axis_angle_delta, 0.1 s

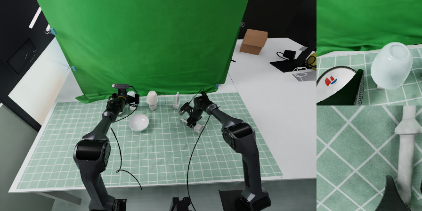R 437 -138 30, 2 5 -100, 76 -65 -1, 35. L 545 245 181, 79 -8 -60, -10 -99 0, 99. Camera -84 70 855, 64 0 -77, -3 -100 -2

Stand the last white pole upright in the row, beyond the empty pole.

right position: 0.2 0.3 -0.6; rotation: -0.92 0.27 0.27 1.7; gripper: 3.4
left position: -0.4 0.2 -0.9; rotation: 0.36 0.93 0.02 1.3; gripper: 10.0
